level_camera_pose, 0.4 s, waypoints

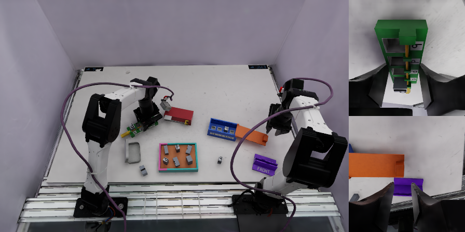R 392 769 444, 8 97 24, 95 0 -32, 31. L -169 858 539, 0 100 0, 52 0 -85, 54. Camera 881, -2 83 56, 100 2 0
R598692361508597524595500468031 L458715385500600500552500415054

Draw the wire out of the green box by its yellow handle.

R598692361508597524595500468030 L459709384500600502519501402013
